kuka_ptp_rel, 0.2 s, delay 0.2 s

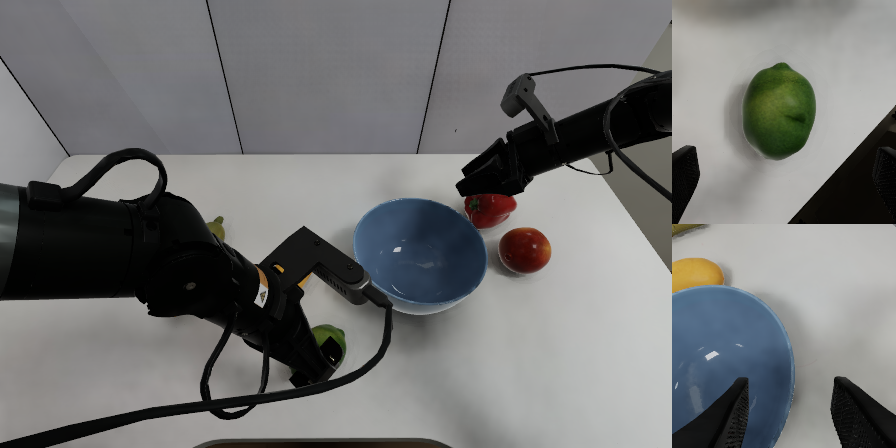R joints -11 113 -72 56 62 -100, 404 -213 160, 20 72 -67, 88 -43 -20, 45. L joints -58 92 -46 -2 29 -10, 174 32 125, 15 -29 -94, -73 -67 9, 100. Camera -5 -10 533, 65 0 -76, -1 -100 0

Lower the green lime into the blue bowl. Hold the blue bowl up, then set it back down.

R: PTP_REL {A1 2.39, A2 3.24, A3 0.92, A4 2.91, A5 -3.81, A6 -3.10}
R: GRIP(44.5)
L: PTP_REL {A1 0.35, A2 6.11, A3 0.59, A4 -1.11, A5 -7.00, A6 3.19}
